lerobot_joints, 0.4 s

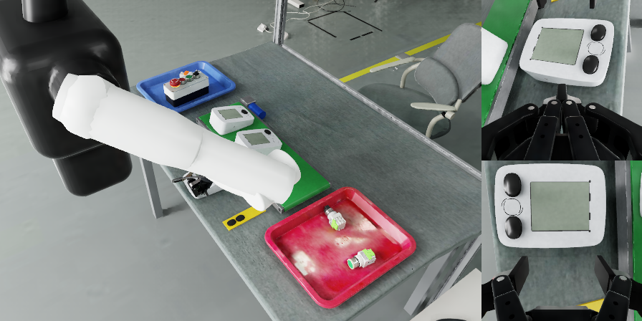R joints -57 -31 112 -111 55 14 48, 276 -89 47, 27 26 -93, 96 -4 27, 77. L joints -18 34 -82 -106 -93 10 -24, 246 51 45, 51 -63 -59, -85 -24 -48, 0. Camera -60 -775 870, 37 62 -69, 86 -52 0
{"right_j1.pos": -56.9, "right_j2.pos": -30.8, "right_j3.pos": 111.9, "right_j4.pos": -111.2, "right_j5.pos": 55.5, "right_j6.pos": 14.3, "right_j7.pos": 48.5, "right_grip.pos": 88, "left_j1.pos": -18.4, "left_j2.pos": 34.1, "left_j3.pos": -82.4, "left_j4.pos": -106.2, "left_j5.pos": -92.8, "left_j6.pos": 9.6, "left_j7.pos": -24.4, "left_grip.pos": 0}

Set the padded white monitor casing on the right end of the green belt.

{"right_j1.pos": -54.1, "right_j2.pos": -27.6, "right_j3.pos": 112.6, "right_j4.pos": -105.6, "right_j5.pos": 56.4, "right_j6.pos": 14.4, "right_j7.pos": 46.1, "right_grip.pos": 88, "left_j1.pos": -17.4, "left_j2.pos": 30.9, "left_j3.pos": -83.1, "left_j4.pos": -99.7, "left_j5.pos": -93.5, "left_j6.pos": 10.5, "left_j7.pos": -20.9, "left_grip.pos": 0}
